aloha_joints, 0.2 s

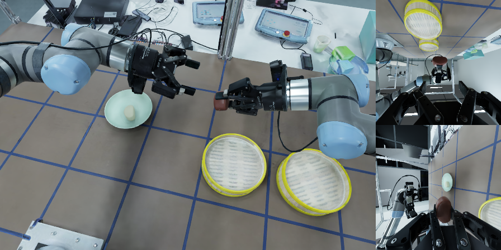R joints 87 -79 108 -116 -25 -6, 538 -21 282, 2 91 -41, 3 -41 -91, 37. L joints -82 -96 -107 -81 16 285, 538 54 352, 7 -96 -26, 100 7 0, 87. Camera 154 -10 785, 49 11 -87, 23 -97 1
[-1.430, -1.682, -1.861, -1.416, 0.285, 4.981, 1.00, 1.520, -1.373, 1.884, -2.032, -0.433, -0.106, 0.42]

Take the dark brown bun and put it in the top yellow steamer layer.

[-1.430, -1.682, -1.861, -1.416, 0.285, 4.981, 1.00, 1.443, -1.410, 1.970, -2.107, -0.755, -0.166, 0.42]
